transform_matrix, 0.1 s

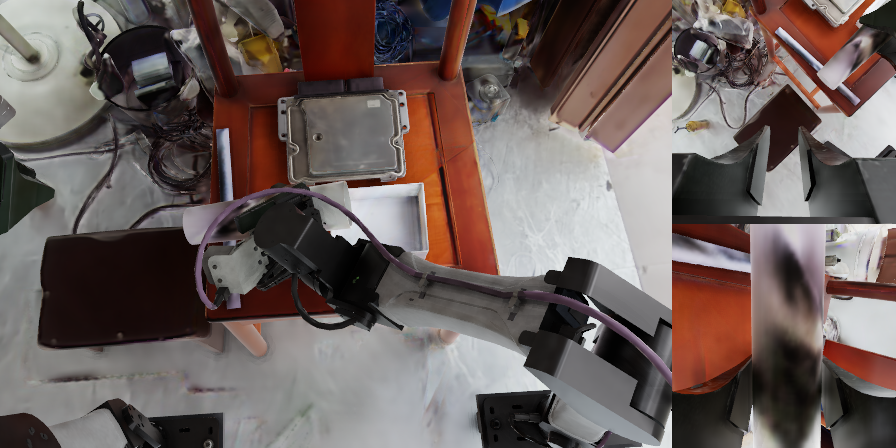R 298 77 517, 59 54 -60, 64 13 76, 58. L 288 331 687, 55 -54 -64, -70 -71 0, 30. Camera 13 3 1274, 32 0 -95, -7 -100 -2
right matrix: -0.489 0.641 0.591 0.298 0.829 0.132 0.543 0.077 0.270 0.756 -0.597 0.517; gripper: 0.058
left matrix: 0.456 -0.700 0.549 0.288 -0.451 -0.714 -0.536 0.331 0.767 -0.003 -0.641 0.687; gripper: 0.030

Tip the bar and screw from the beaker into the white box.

right matrix: -0.482 0.645 0.593 0.297 0.762 -0.026 0.647 0.070 0.433 0.763 -0.480 0.517; gripper: 0.018
left matrix: 0.455 -0.701 0.549 0.288 -0.451 -0.713 -0.537 0.331 0.768 -0.003 -0.640 0.687
